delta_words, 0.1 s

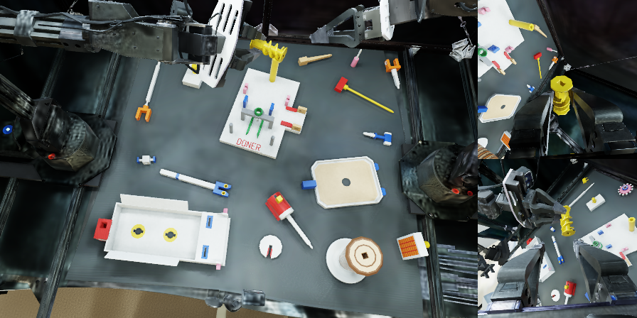R 141 431 400, -85 48 19, 47 57 67, 40. L 42 494 434, 60 59 53, 32 -79 52, 18. Camera 802, 1 93 38, 100 -1 0

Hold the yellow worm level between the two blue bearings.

R right 0 tipaway 0 close 1 L right 8 up 23 near 3 cw 1 tipright 4 close 18
